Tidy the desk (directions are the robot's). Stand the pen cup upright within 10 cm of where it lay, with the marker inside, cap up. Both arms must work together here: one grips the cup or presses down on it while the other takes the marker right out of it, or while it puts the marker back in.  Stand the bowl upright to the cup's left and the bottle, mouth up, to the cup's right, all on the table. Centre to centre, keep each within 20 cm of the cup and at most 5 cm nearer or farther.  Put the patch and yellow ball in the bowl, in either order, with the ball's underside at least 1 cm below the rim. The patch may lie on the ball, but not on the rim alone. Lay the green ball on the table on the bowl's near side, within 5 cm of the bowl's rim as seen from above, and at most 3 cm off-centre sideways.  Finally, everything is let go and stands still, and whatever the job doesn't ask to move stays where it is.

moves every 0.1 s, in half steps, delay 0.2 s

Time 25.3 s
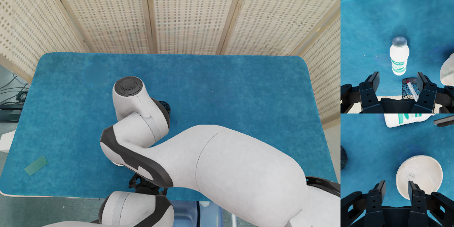C569 R462689297487599488451484414038e542570229 L484700265520570568404499529060e436552202

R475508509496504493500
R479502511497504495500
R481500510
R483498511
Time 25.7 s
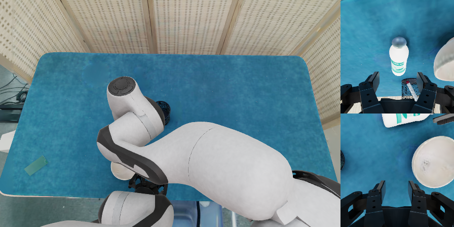C569 R461691297490599487450484415038e540572231 L483701265520571568404499529060e436552202

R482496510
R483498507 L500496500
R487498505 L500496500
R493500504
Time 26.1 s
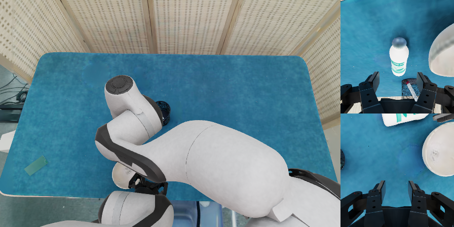C569 R459691298492599486449484416038e539573232 L483701264520571568404500529060e436552202

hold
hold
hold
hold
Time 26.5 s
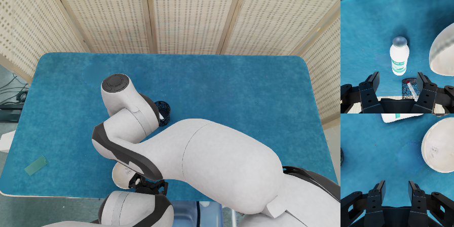C569 R458691299492599486448484416038e538574232 L484700265520571568404500529060e436552201

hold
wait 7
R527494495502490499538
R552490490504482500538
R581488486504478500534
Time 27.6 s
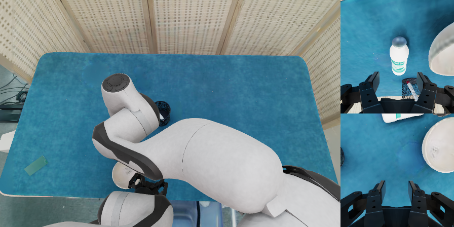C569 R458691299492599486449484416042e539573232 L484700264520571568404500529060e435552201

R601488481504476500526
R611488478507476501518
R582490479505482502509
R580490475506482503500
